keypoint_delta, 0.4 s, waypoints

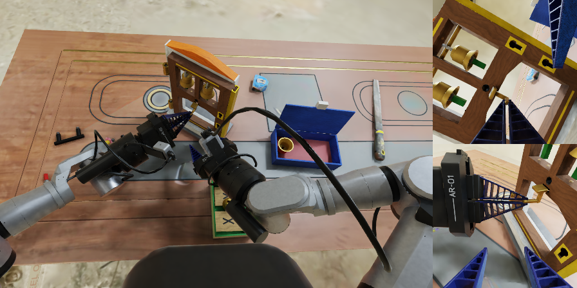R 4 599 294, -55 39 74, 76 -13 64, 49. L -26 577 367, 82 -11 56, 36 86 -35, 6. Camera 723, 8 90 43, 100 -9 0

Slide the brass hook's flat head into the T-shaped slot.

R501500500495500495501500502 L503500505498495502503505498
